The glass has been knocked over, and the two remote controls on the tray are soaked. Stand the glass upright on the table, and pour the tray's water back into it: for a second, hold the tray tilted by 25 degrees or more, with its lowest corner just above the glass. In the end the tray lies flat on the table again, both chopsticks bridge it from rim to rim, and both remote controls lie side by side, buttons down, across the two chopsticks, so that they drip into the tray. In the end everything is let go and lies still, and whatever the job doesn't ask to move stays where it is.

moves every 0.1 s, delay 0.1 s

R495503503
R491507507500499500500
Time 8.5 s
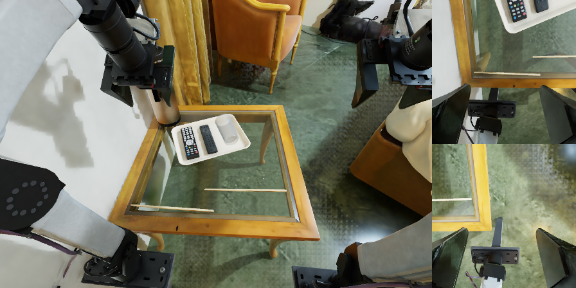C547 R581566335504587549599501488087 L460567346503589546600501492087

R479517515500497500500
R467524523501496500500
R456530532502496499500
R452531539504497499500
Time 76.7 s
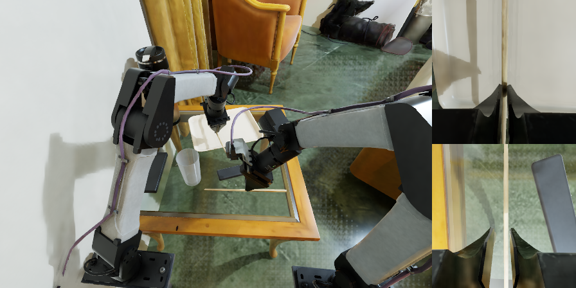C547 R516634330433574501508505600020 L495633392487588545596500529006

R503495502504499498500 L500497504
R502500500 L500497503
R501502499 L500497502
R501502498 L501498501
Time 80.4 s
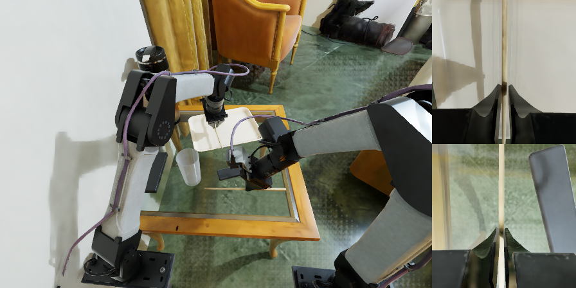C547 R517641332435575505506498600006 L494634400489586550597499522017

R504482495 L496509496
R506468494499502499495 L497503499
R508454494500504500495 L500497501
R510449502503513501495 L502489499
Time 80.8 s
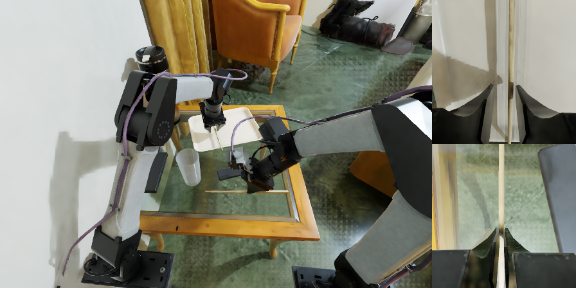C547 R518640329436577502507502600006 L492637398489587547598500522026

R512450510504520501495 L502483496
R513462521503530500495 L503470492
R515474528501537500495 L504458488
R511482547501540500495 L497451484502501500500
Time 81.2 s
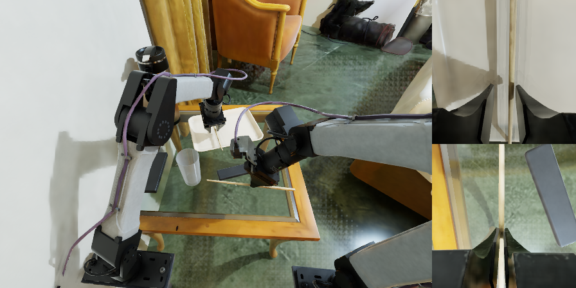C547 R520629329437577513523502597006 L492638397489588546598501522026

R506484565504540501495 L490442483505502499500
R498483585506539501495 L473445479509505498540
R493480600508539502495 L456457474511508499540
R490476608510538502495 L441473475513510499525
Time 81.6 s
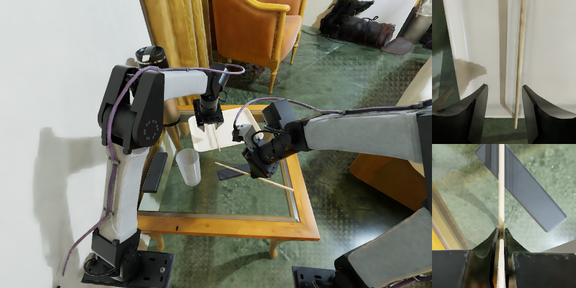C547 R521631341448581529555506583006 L487630390489588547598502519054

R490475606511538502495 L435479484516512499500
R491475604510537502495 L437481488519514498500
R492476602509537502495 L441479491521516498500
R492478598509537501495 L450478487521517498500
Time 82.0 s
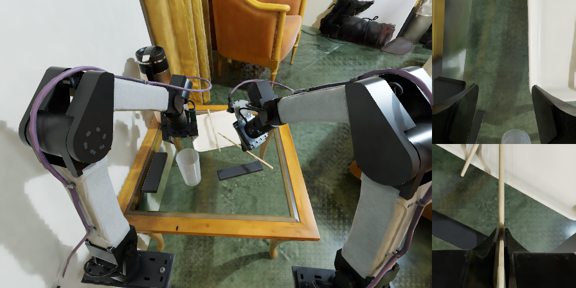C547 R518630370462580546579503561006 L461631378492586551599502512067

R494480591507536501495 L457479482521517498500
R497488573505532500495 L471482471519515499500
R500494558503527500495 L481485461517514499500
R505501536502520499495 L492485465514511499500
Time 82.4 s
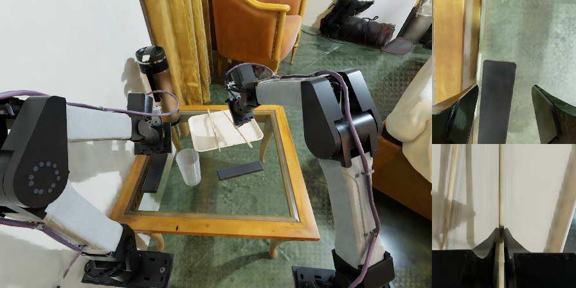C547 R514630397477577559594501534006 L444633365498580560600501502067

R506503523502514499495 L496486471513509499500
R506500514503509499495 L500486487511507499500
R504493514505506499495 L502488495508505499500
R503488515506505500495 L503487504507503499500
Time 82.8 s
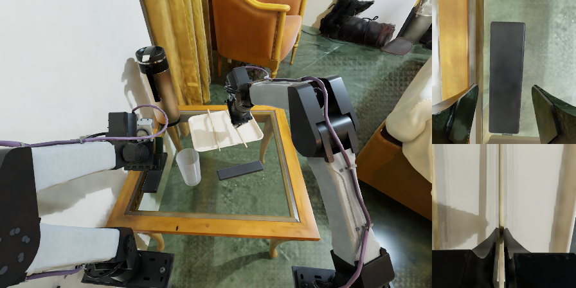C547 R514635401485579559597501524006 L441633353503576565600500495067

R503488515505504500495 L503486506507502499500
R502488514505504500495 L503486506507502499500
R502488514505503500495 L502487506507501499500
R502488514506503500495 L502486506507501499500
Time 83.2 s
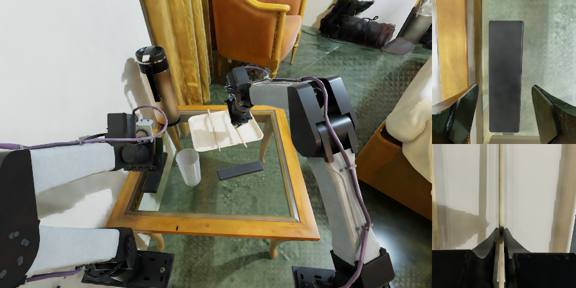C547 R514635401485579560597501522006 L441633353504576565600500494067

R502489513505503500495 L502487506506501499500
R502490510504502500495 L502488506506501500500
R501491509504501500495 L501493504503501500500
R501495504 L501497502
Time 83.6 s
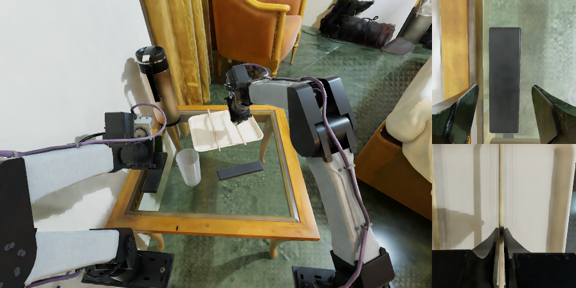C547 R515633404487577562598500520006 L441630354505573568600500493067

R501499502
R500499502
R500499502
hold
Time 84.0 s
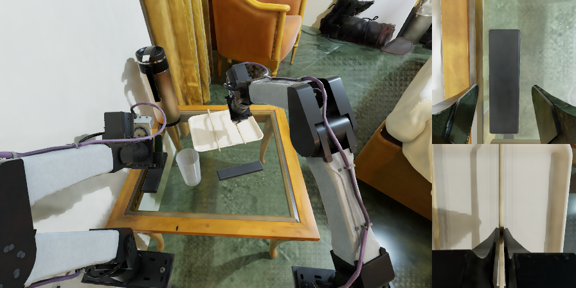C547 R515632404488577563598499520006 L441630354505572569600500493067

hold
hold
hold
hold
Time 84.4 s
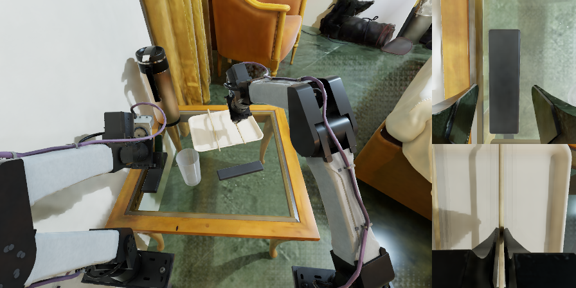C547 R514632405487576564598499520006 L441630354505572569600500493067

R500503499 L500503501
R500504499 L500507501
R501509499 L500517501
R501513498 L500527500
R501516497 L500535497
R501519496 L500533498
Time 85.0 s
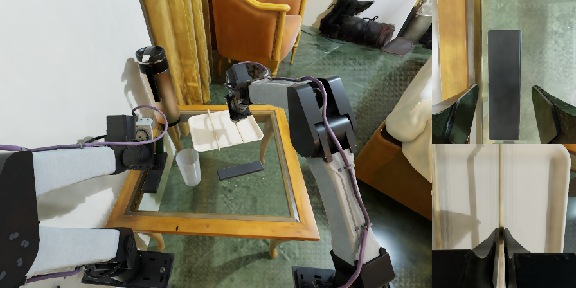C547 R514632406487575565598500520006 L441634355505573569600500493067

R501516496 L500521502
R501514496 L500512504
R502513496497499500523 L500506503
R502512496497499500523 L500505500
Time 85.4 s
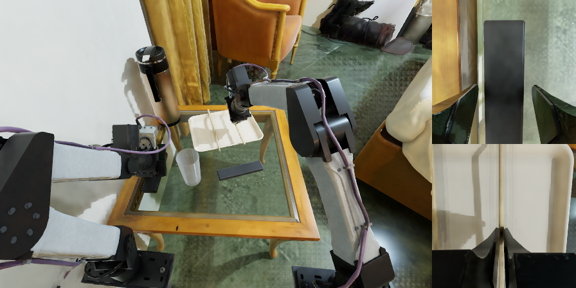C547 R514633406487575565598500520007 L441640355505572569600500493067

R501512495497499500519 L500507497
R500511495497499500500 L500508495
R500508496 L500509495
R499503498 L500508495
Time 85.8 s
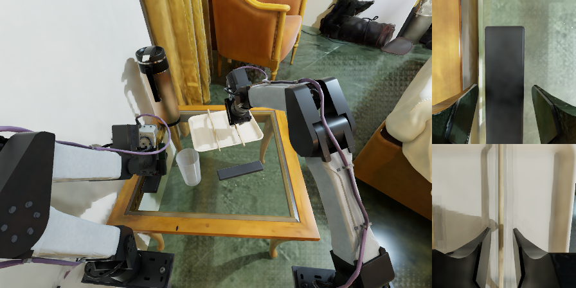C547 R514636405487576564598499520028 L441640355505571570600500493067

L500505497
hold
hold
R500498499
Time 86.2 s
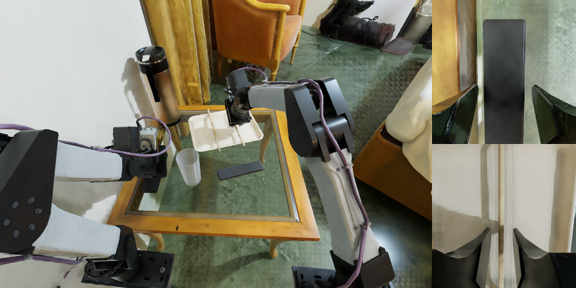C547 R514636405487576563598500520028 L441641355505572569600500493067

R501497499
R501491497 L500501499500500500462
R502484495 L500501500500500500462
R503471491 L500501500500500500477
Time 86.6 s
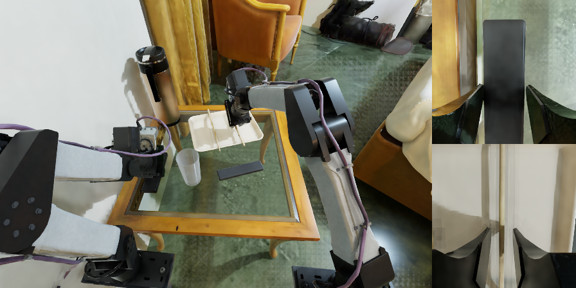C547 R514637404487576563598500520028 L441641355505572569600500493050

R504459488 L500500500500500500482
R512448482500501500500 L500499500500500500482
R519437479501502500500 L500498500500500500482
R536438473500505500500 L500489499
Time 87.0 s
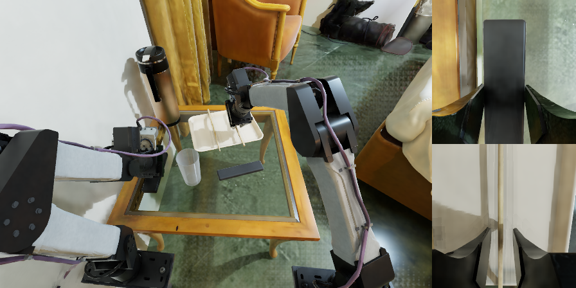C547 R516634401488579561598499520028 L441641355505572569600500492048

R551445470498508500500 L500480499
R566457464495510499500 L502466503500502500490
R573465461494511499500 L504452509501503500490
R573469458493510499500 L513447526503511500490
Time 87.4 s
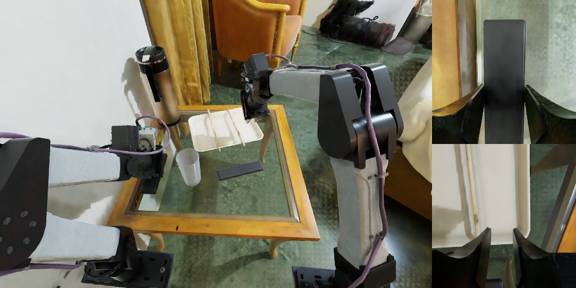C547 R531622393493580559599500512028 L442638353506574567600500492048

R570468456493509499500 L522452535502519500490
R563467460495507499500 L536467544500529500490
R556469461495506499500 L547480550498536500490
R540473468496503499500 L558487551498540500490
